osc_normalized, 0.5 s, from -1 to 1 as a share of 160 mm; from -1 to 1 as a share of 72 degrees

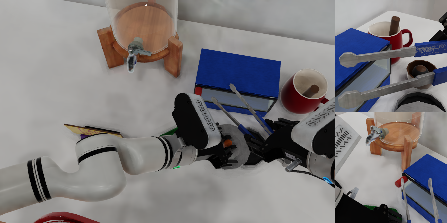R 343 -175 164, 49 47 -73, 69 -73 -1, 44. L 344 -126 74, 37 -65 -66, -87 -50 0, 17. Camera 115 -27 754, 39 5 -92, 12 -99 0

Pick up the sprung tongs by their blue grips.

[0.027, -0.038, 0.021, 0.007, -0.018, 0.025, -0.44, 0.057, -0.151, -0.054, -0.002, -0.002, -0.013, 0.94]
